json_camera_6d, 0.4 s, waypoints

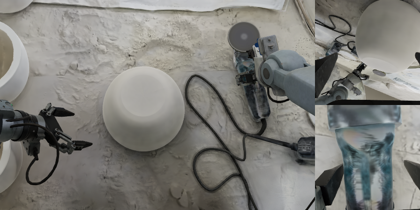R 277 -79 1514, -6 1 100, 98 -21 6, 82. L -182 59 1280, 68 8 73, -50 -68 54, 101. Camera 1461, 0 -26 -96
{"right": {"position": [0.277, -0.079, 1.514], "rotation": [-0.214, -0.977, 0.001, 0.975, -0.213, 0.062], "gripper": 0.082}, "left": {"position": [-0.182, 0.059, 1.280], "rotation": [-0.536, 0.731, 0.422, -0.502, -0.678, 0.537], "gripper": 0.101}}

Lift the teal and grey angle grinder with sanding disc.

{"right": {"position": [0.283, -0.083, 1.425], "rotation": [-0.213, -0.977, 0.001, 0.975, -0.213, 0.061], "gripper": 0.090}, "left": {"position": [-0.182, 0.059, 1.280], "rotation": [-0.536, 0.731, 0.422, -0.502, -0.678, 0.537], "gripper": 0.101}}
